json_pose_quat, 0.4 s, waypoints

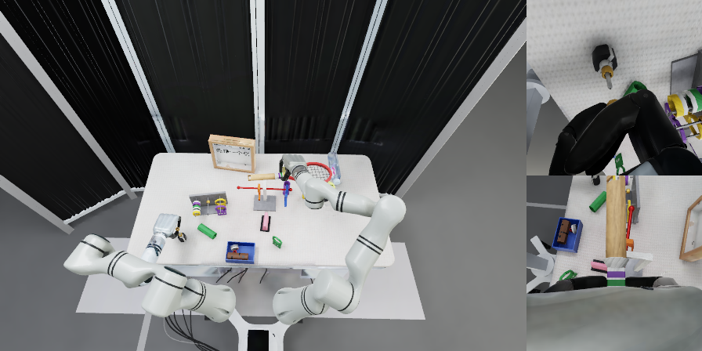R 467 -85 316, -10 58 -81, 99 13 -3, 19, tips -15 99 105, -32 118 133, -29 87 77, -41 86 60, -60 81 54. L 319 355 102, 10 -39 -92, 98 -12 16, 16, tips 15 96 107, 41 111 136, 36 84 80, 49 85 63, 64 81 53. Camera -173 -37 1255, 56 2 -83, 3 -100 -1
{"right": {"position": [0.467, -0.085, 0.316], "rotation": [0.242, -0.632, -0.711, -0.192], "gripper": 0.019, "thumb": [-0.015, 0.099, 0.105], "index": [-0.032, 0.118, 0.133], "middle": [-0.029, 0.087, 0.077], "ring": [-0.041, 0.086, 0.060], "little": [-0.060, 0.081, 0.054]}, "left": {"position": [0.319, 0.355, 0.102], "rotation": [0.184, 0.743, 0.638, -0.089], "gripper": 0.016, "thumb": [0.015, 0.096, 0.107], "index": [0.041, 0.111, 0.136], "middle": [0.036, 0.084, 0.080], "ring": [0.049, 0.085, 0.063], "little": [0.064, 0.081, 0.053]}}

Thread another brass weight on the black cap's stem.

{"right": {"position": [0.467, -0.084, 0.316], "rotation": [0.241, -0.633, -0.710, -0.192], "gripper": 0.000}, "left": {"position": [0.319, 0.357, 0.090], "rotation": [0.191, 0.734, 0.646, -0.093], "gripper": 0.000}}
